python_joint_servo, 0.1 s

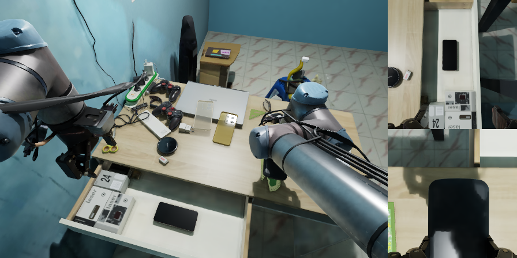R joints -67 -115 -95 -61 90 25, 618 -191 95, 0 0 -100, 2 100 0, 74. L joints -68 -68 -110 -95 84 -66, 355 285 310, 0 -10 -100, -100 2 0, 88. Camera 151 7 762, 61 15 -78, 24 -97 1
right.servo_j([-1.166, -2.001, -1.666, -1.057, 1.574, 0.437])
right.gripper.move(0.074)
left.servo_j([-1.182, -1.185, -1.923, -1.654, 1.475, -1.148])
left.gripper.move(0.088)

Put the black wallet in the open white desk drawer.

right.servo_j([-0.954, -1.887, -1.887, -0.949, 1.577, 0.651])
right.gripper.move(0.057)
